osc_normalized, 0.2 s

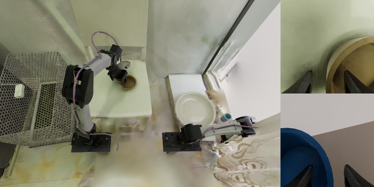R 39 -714 42, 0 -63 -77, -97 19 -16, 37. L 348 90 406, 6 -27 -96, -51 -83 20, 38. Camera -172 -3 1232, 46 -2 -89, -1 -100 2

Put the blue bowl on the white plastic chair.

[0.000, -0.002, 0.000, 0.000, 0.000, 0.000, 0.15, 0.000, 0.000, 0.000, 0.000, 0.000, 0.000, 0.15]
